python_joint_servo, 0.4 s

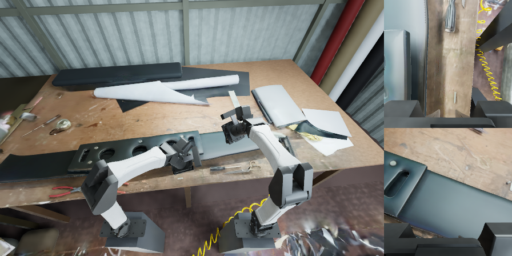R joints 11 95 84 -47 -11 -16, 380 -212 169, 48 28 -83, 50 -87 0, 38. L joints -46 97 71 -44 5 33, 250 58 88, 18 -31 -94, -97 -18 -12, 27. Camera -110 -13 872, 63 1 -77, 0 -100 0
right.servo_j([0.192, 1.664, 1.474, -0.821, -0.185, -0.279])
right.gripper.move(0.038)
left.servo_j([-0.806, 1.700, 1.246, -0.764, 0.085, 0.582])
left.gripper.move(0.027)

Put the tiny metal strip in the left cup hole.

right.gripper.move(0.041)
left.servo_j([-0.808, 1.761, 1.225, -0.745, 0.123, 0.611])
